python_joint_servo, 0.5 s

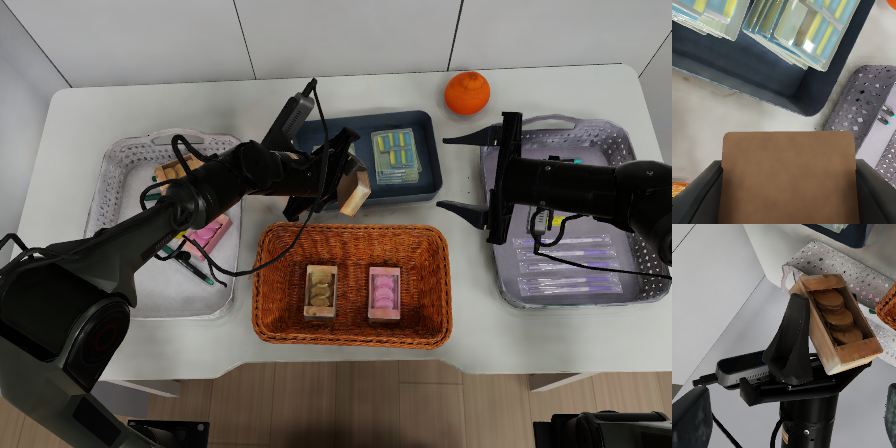R joints 1 85 -46 81 55 25, 332 -129 249, 41 80 -43, -82 12 -56, 77. L joints -28 105 -70 -42 27 -30, 378 12 164, 33 -57 -75, 44 -61 66, 51. Camera -2 1 864, 40 4 -92, -3 -100 -6
right.servo_j([0.010, 1.481, -0.809, 1.415, 0.965, 0.430])
right.gripper.move(0.077)
left.servo_j([-0.487, 1.839, -1.214, -0.738, 0.464, -0.521])
left.gripper.move(0.051)

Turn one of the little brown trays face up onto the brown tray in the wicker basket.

right.servo_j([0.017, 1.481, -0.804, 1.427, 0.959, 0.423])
left.servo_j([-0.460, 1.959, -1.313, -1.190, 0.637, -0.435])
left.gripper.move(0.040)
